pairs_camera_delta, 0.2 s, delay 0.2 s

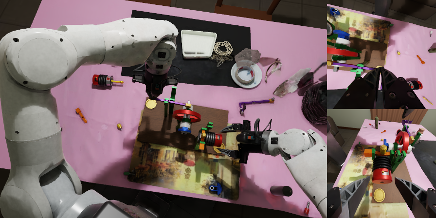R 219 117 815, -70 6 72, 18 -95 25, 60. L -39 -47 803, -15 55 82, -99 -7 -13, 0. Camera 960, 0 -33 -95

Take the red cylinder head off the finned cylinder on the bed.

R: position x=-5 y=+0 z=+5 rotation rx=-0.1 ry=+0.1 rz=-0.2 grip=-1 | L: position x=+0 y=+0 z=+0 rotation rx=-0.1 ry=+0.0 rz=+0.0
